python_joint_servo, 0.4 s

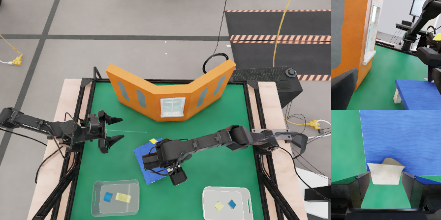R joints 15 139 129 -83 1 169, -111 -13 85, 3 -3 -100, 91 42 1, 52. L joints -11 20 0 16 -24 -13, 19 204 183, 22 -98 -3, -95 -22 22, 80. Camera -286 3 1023, 42 1 -91, 2 -100 -1
right.servo_j([0.264, 2.422, 2.259, -1.454, 0.011, 2.957])
right.gripper.move(0.052)
left.servo_j([-0.199, 0.342, 0.008, 0.286, -0.424, -0.235])
left.gripper.move(0.080)

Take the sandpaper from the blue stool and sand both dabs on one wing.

right.servo_j([0.264, 2.422, 2.259, -1.454, 0.010, 2.956])
right.gripper.move(0.068)
